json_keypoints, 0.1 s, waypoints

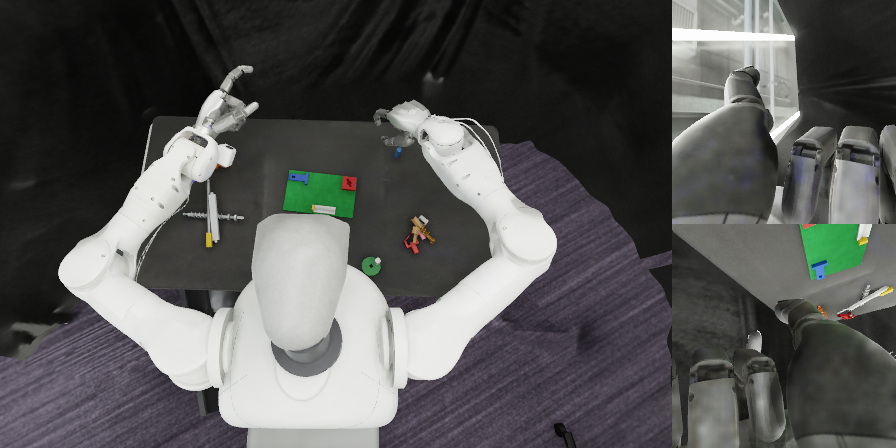R 577 -198 228, 19 37 -91, -91 -28 -30, 32, tips -39 -79 197, -37 -118 196, -17 -77 100, 3 -78 93, 23 -84 83. L 562 124 427, 17 -96 21, 97 13 -20, 96, tips -58 44 200, -61 158 197, -20 75 101, 1 77 96, 18 80 85. Camera -9 -42 1240, 30 -2 -95, -2 -100 1
{"right": {"points": [553.7, -242.1, 337.1, 600.1, -190.7, 235.7, 553.2, -205.1, 220.0], "thumb": [-38.9, -79.3, 197.0], "index": [-37.1, -118.0, 196.1], "middle": [-17.2, -77.3, 99.8], "ring": [2.7, -78.4, 93.2], "little": [22.6, -83.7, 83.4]}, "left": {"points": [540.9, 239.2, 401.5, 618.0, 131.4, 415.5, 505.3, 116.3, 438.5], "thumb": [-57.7, 43.9, 200.0], "index": [-61.2, 157.7, 197.0], "middle": [-19.6, 74.9, 100.6], "ring": [0.8, 76.9, 95.7], "little": [18.0, 80.4, 85.3]}}

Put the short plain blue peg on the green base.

{"right": {"points": [552.3, -238.0, 330.4, 601.9, -192.7, 227.6, 554.7, -208.9, 211.1]}, "left": {"points": [539.1, 239.0, 400.9, 617.3, 131.9, 414.7, 505.0, 115.8, 438.7]}}
